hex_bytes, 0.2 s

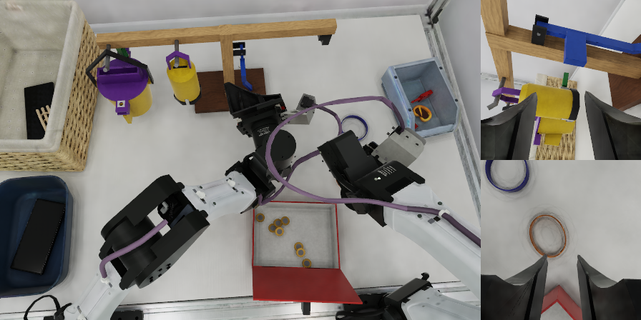R 251 722 209, 47 74 49, 73 -2 -68, 30. L -13 657 377, -23 -2 97, 27 96 8, 51. Camera 811, -1 94 33, 100 1 0

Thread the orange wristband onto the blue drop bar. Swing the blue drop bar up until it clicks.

7D07FB83B7B27F9846A1B81C80F8077FB82F865616
